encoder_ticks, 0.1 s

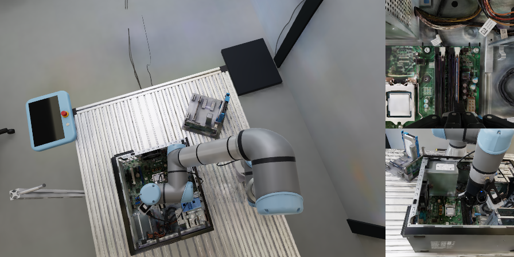R joints 75 -82 125 -134 -89 -14, 466 14 52, 0 0 -100, 3 100 0, 1. Camera 317 59 1254, -8 -25 -96, -95 31 0
2899,1113,3471,525,1030,1891,1

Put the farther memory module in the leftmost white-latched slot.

2899,1113,3471,526,1030,1891,16
